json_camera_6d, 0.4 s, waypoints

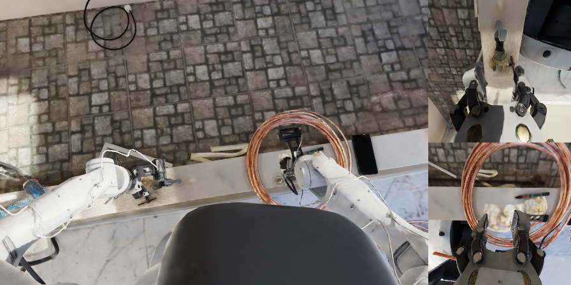R 265 62 1095, -6 -10 99, 98 -17 4, 52. L -231 140 1072, 30 17 94, 21 95 -24, 60. Camera 1194, 0 -24 -97
{"right": {"position": [0.265, 0.062, 1.095], "rotation": [-0.163, -0.981, -0.109, 0.985, -0.168, 0.043], "gripper": 0.052}, "left": {"position": [-0.231, 0.140, 1.072], "rotation": [0.931, -0.268, -0.247, 0.209, 0.948, -0.239], "gripper": 0.060}}

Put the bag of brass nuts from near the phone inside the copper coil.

{"right": {"position": [0.319, 0.069, 1.160], "rotation": [-0.138, -0.985, -0.104, 0.989, -0.143, 0.036], "gripper": 0.012}, "left": {"position": [-0.231, 0.140, 1.072], "rotation": [0.932, -0.267, -0.247, 0.208, 0.948, -0.240], "gripper": 0.061}}
